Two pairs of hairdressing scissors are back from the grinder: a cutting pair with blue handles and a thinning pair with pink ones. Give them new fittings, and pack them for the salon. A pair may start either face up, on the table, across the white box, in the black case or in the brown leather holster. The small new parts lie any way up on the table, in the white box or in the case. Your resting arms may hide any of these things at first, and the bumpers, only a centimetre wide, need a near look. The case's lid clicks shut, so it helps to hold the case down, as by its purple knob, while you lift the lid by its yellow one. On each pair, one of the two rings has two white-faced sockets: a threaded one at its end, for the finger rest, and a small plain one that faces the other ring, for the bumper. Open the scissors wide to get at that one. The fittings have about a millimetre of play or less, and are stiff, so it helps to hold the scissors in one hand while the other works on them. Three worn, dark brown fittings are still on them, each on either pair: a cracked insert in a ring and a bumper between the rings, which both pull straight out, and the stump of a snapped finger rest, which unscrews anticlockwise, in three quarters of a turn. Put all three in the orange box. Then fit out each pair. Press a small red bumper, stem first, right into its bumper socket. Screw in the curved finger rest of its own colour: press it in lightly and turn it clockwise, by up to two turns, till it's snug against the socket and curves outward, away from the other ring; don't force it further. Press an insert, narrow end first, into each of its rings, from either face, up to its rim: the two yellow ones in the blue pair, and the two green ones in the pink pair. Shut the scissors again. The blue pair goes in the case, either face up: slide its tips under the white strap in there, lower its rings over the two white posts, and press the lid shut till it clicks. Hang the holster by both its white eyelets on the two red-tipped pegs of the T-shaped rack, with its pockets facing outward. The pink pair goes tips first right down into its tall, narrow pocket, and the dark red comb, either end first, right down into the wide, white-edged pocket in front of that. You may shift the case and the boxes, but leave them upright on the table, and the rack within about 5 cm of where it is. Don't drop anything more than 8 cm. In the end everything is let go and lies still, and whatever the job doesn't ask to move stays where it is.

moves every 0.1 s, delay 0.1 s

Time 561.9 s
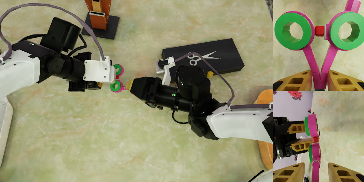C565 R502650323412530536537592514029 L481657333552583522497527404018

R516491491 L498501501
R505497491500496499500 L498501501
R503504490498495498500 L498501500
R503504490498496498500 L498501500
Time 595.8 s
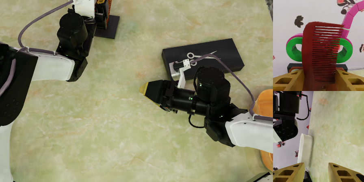C565 R510647319411530535537592515029 L474633392516494598599499484038

hold
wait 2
L499509500499500499490
L498518501498500499490
L499517501
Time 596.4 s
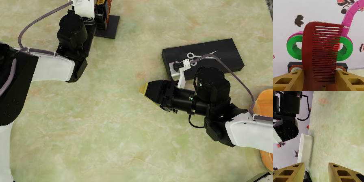C565 R510647319411530535537592515029 L474634392516494598599499484038

L498519501497500499490
L497516501
L496514502498500498490
L496512502
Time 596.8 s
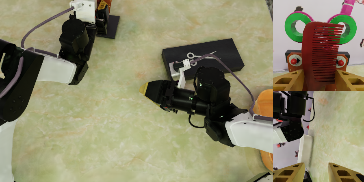C565 R510647319411530535537592515029 L474639392517496599599497483038

L495511502
L495509502
L495510502499500499490
L495512502
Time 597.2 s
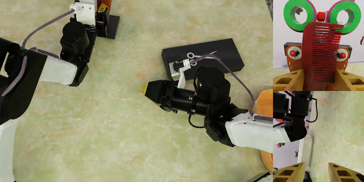C565 R510647319411530535537592515029 L474642392517497598598496483038

L494511502498499499490
L495510502
L495506501
L495504501
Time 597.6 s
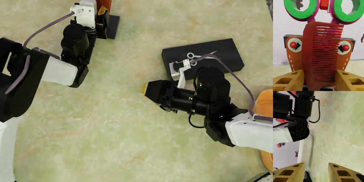C565 R510647319411530535537592515029 L474645392517498598598495483038

L495503501
L495503501
L495503501
L495502501
L496502501
L496502501
L497502501
L498502501
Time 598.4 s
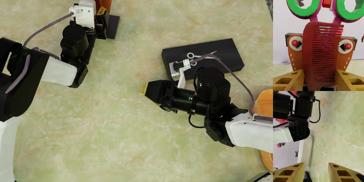C565 R510647319411530535537592515029 L473646392517498599598494483038

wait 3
L502500500
hold
hold
L502500500
hold
L501500500500500500514
L501500500500500500514
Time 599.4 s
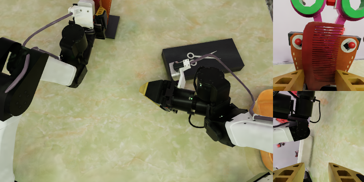C565 R510647319411530535537592515029 L473646392516498599598494484038

L500500500500500500513
hold
hold
hold
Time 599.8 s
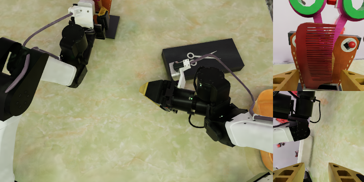C565 R510647319411530535537592515029 L473646392516498599598494484051

L498499489
L496500477
L494498470
L496484471504500498500
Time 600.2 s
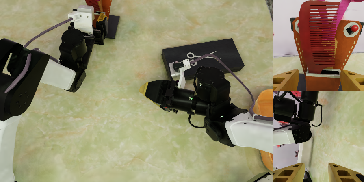C565 R510647319411530535537592515029 L471653388516504599599496484051

L499465477509500496500
L502454486512500495500
L501455488511500495500
L500461488510500496500
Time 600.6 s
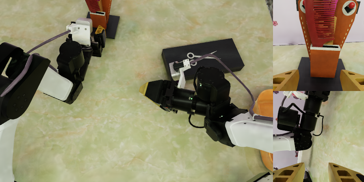C565 R510647319411530535537592515029 L470655382516507598599496484051

L500466487508500496500
L501468488508500496500
L501467489508501496500
L501467488508501496500
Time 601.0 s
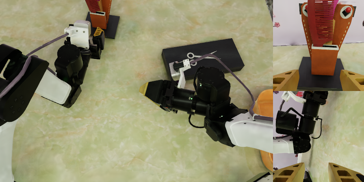C565 R510647319411530535537592515029 L469655378516506599599496484051

L501466489508500496500
L502466492508500496500
L503467495508500496500
L502468496508501496500
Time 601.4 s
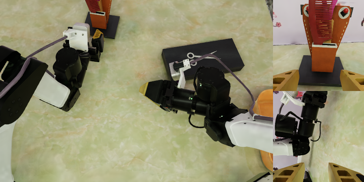C565 R510647319411530535537592515029 L469654376516505599599496484051

L502470497508500497500
L502470497508501497500
L502470497508500497500
L502473497507501497500
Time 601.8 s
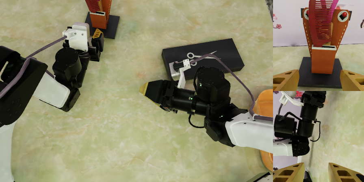C565 R510647319411530535537592515029 L469652376516503599599495484051

L502482498505500498500
L501493499
L500502500
L500505500
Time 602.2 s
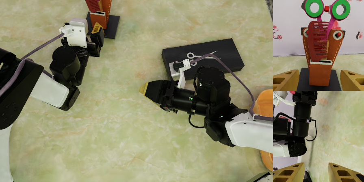C565 R510647319411530535537592515029 L469645375516496599598494484051

L499505500
L499505500
L499505500
L500504500
L500504501
L500504501
L500504501
L500503501
R500500502501500498500 L500503500
R500500504501499496500 L500503500
R500500507502497491500 L500503500
R500499510502495486500 L500503500
R501500512502494482500 L500503500
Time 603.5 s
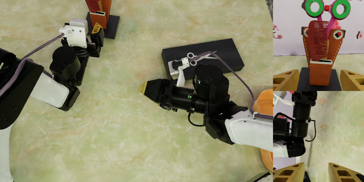C565 R509647321412533534540590516029 L469645375516497599598494484051

R504502510502494480500 L500503500
R506506507501493477506 L500503500
R507509506500493476506 L500503500
R508511508500493473505 L500503500
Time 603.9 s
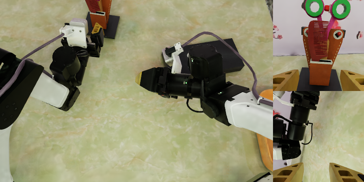C565 R508643326416545530553581525034 L469645375516497599599494484051

R509515508499493472500 L500503501
R510520508498492468500 L500503500
R512521507497492466500 L500502500
R511519507498490464506
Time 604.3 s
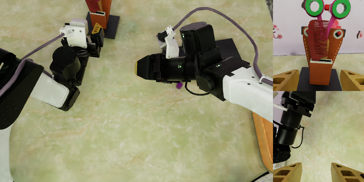C565 R508641334427562529569565532036 L469645375516497599599494484051

R511518505498489462506
R513518505498488460506
R515518506498488458500
R518518506498488456505
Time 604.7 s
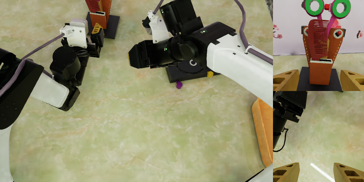C565 R506641341444578526580544541043 L469646375516497599599494484051

R520517506498488455500
R522516500497489459500
R524515496496491464500
R525515489494494473500
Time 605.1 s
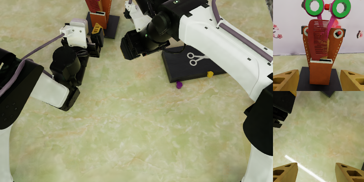C565 R506642349472592527585511552047 L469646375516497599599494484051

R522513487494496481500
R518512485494498486500
R514510487495498490500
R511509489495499491500
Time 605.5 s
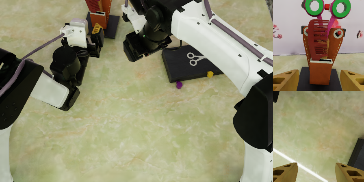C565 R509643348480595526584503553047 L469646375516497599599494484051

R509508489495499492500
R507507490495499493500
R505505493497499496500
R504503496498499498500
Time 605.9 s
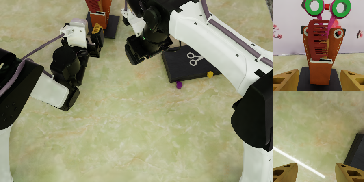C565 R510644346485596523584500554047 L469646375516497599599494484051

R502501498
hold
hold
hold
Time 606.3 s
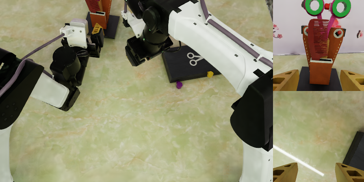C565 R511645346487597522584499555047 L469646375516497599599494484051

hold
hold
hold
hold
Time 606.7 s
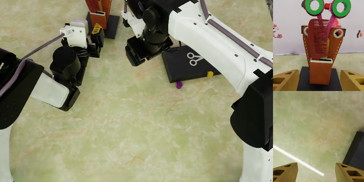C565 R511645346487597522584499555047 L469646375516497599599494484051

hold
hold
hold
hold
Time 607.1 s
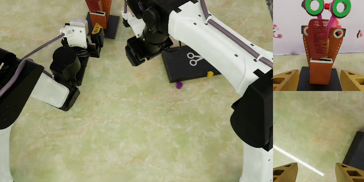C565 R511645346487597522584499555047 L469646375516497599599494484051

hold
hold
hold
hold
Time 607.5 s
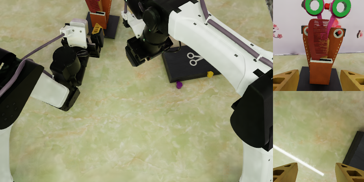C565 R511645346487597522584499555047 L469646375516497599599494484051

done
